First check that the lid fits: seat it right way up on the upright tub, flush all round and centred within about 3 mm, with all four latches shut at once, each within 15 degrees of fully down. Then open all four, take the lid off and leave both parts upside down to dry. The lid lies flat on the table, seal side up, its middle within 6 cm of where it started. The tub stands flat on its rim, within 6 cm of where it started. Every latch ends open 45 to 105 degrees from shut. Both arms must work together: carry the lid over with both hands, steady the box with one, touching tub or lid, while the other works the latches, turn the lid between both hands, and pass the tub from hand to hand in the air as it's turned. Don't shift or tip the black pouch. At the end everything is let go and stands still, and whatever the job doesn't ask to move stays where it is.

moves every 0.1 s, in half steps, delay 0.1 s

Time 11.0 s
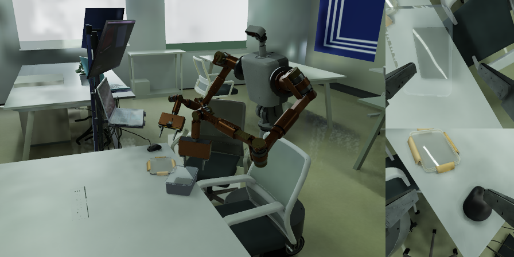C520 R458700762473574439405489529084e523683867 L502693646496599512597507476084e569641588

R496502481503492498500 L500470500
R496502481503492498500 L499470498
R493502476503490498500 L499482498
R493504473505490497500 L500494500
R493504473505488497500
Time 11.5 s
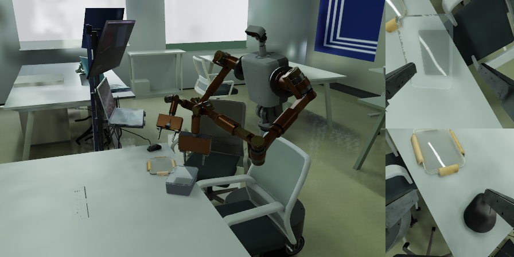C520 R456701757479577440403490521084e516682862 L501687646496599513597507477084e568639588

R493504473505488497500
R492504471505488497500
R493502476503490498500
R494502477505492497500
R495504475505490497500
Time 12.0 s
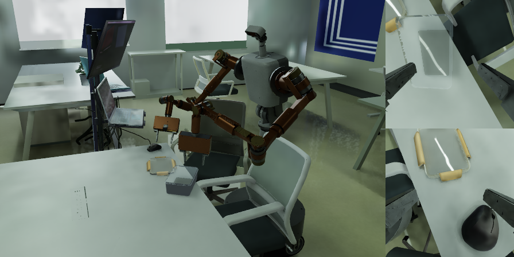C520 R454703750488581442401493510084e508679854 L501687646496599513597507477084e568639588

R493502473505488497500
R493504476505490497500
R494502477503490498500
R496502481503492498500
R496502483503494498500
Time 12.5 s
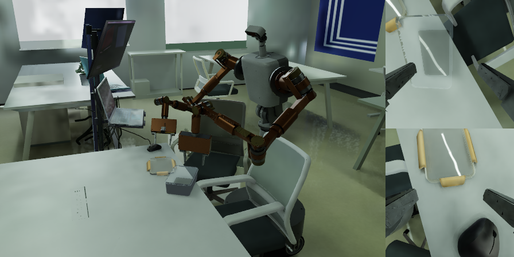C520 R453704744495583444400495501084e502676848 L501687646496599513597507477084e568639588

R497502485503494501500
R497502485503494501500
R497502485503494498500
R496500488503494498500
R498500490
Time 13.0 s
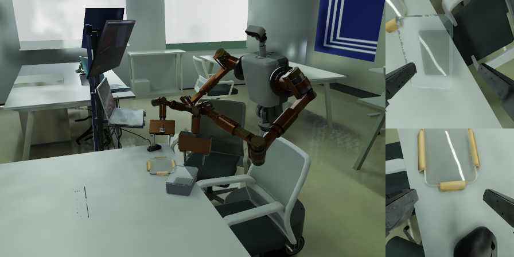C520 R452704740500585447400496495084e499673843 L501687646496599513597507477084e568639588

R498502490502496499500
R499502491
R499500491502496499500
R500502493
R498500494502496499500
